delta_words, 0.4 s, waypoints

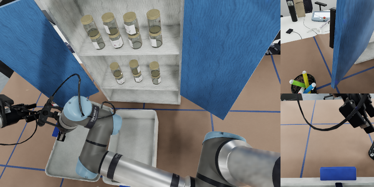R -470 646 256, -66 75 7, 10 -1 99, 0. L -631 651 380, 34 70 62, 87 0 -49, 72. Camera 923, -15 84 53, 98 18 0

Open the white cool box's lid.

R left 60 down 141 away 3 tipnear 1 tipright 9 close 1 L right 0 close 1
